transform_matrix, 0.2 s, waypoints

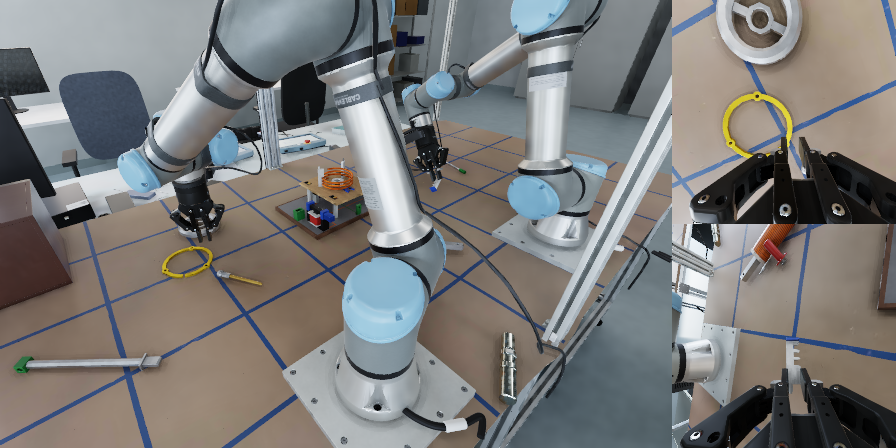R 377 -292 91, -57 12 -81, 82 17 -55, 18. L 557 466 78, 0 0 -100, -43 -90 0, 19. Camera -235 641 579, 66 -52 -54, -63 -78 -1
right matrix: -0.069 0.816 -0.574 0.377 0.978 0.168 0.122 -0.292 0.196 -0.553 -0.810 0.091; gripper: 0.018
left matrix: 0.904 -0.428 -0.001 0.557 -0.428 -0.904 -0.003 0.466 0.000 0.003 -1.000 0.078; gripper: 0.019

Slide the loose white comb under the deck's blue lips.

right matrix: -0.142 0.778 -0.612 0.423 0.973 -0.003 -0.230 -0.239 -0.181 -0.628 -0.757 0.120; gripper: 0.000
left matrix: 0.902 -0.431 -0.002 0.556 -0.431 -0.902 -0.003 0.467 -0.001 0.004 -1.000 0.077; gripper: 0.020
